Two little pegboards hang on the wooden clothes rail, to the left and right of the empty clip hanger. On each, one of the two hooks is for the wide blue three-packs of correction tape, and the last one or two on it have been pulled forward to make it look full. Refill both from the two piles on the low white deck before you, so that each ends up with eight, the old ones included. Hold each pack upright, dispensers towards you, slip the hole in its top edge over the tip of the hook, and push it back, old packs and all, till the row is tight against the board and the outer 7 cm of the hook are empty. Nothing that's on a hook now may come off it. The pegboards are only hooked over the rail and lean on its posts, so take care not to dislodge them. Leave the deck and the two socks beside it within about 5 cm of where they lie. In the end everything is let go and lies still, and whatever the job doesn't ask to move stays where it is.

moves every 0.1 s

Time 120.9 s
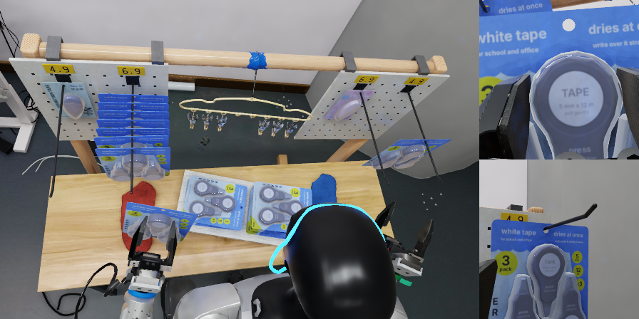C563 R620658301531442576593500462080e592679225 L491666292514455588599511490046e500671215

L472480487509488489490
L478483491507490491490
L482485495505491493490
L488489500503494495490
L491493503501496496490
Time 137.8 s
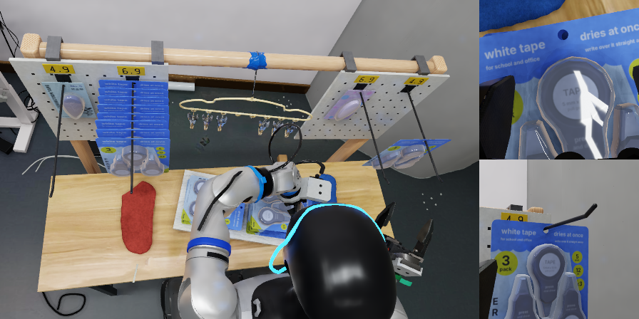C563 R620658301531442576593500462080e592679225 L579709316554583488482498402064e520652301

L499518499
L500514500
L501511499
L500507499500501501495
L500505498500501501495
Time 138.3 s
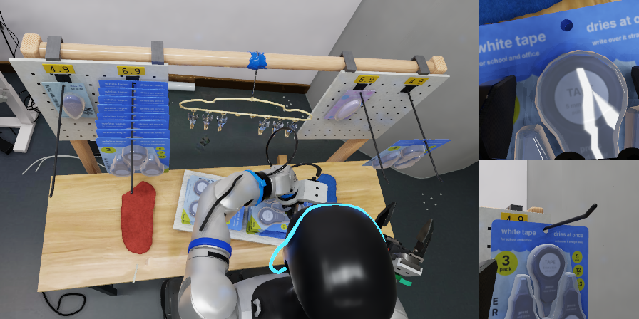C563 R620658301531442576593500462080e592679225 L579714316554583489482498402062e521655300

L500503498
L500503497
L500502497
L500503497
L500502497500501501469
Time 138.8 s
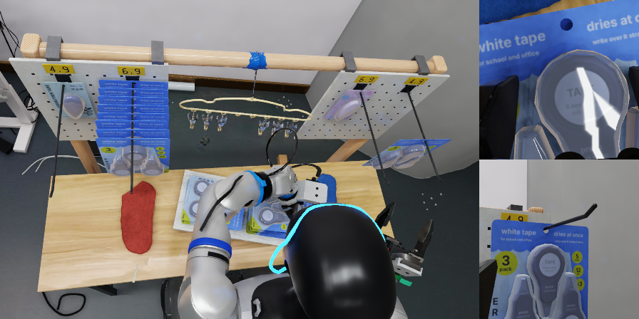C563 R620658301531442576593500462080e592679225 L579714316554583489482498402053e521656300

L500501498500500500469
L499501500500500500481
L499500501500500500482
L499500501500500500482
L500500500500499500482
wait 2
L499497500
L499494500
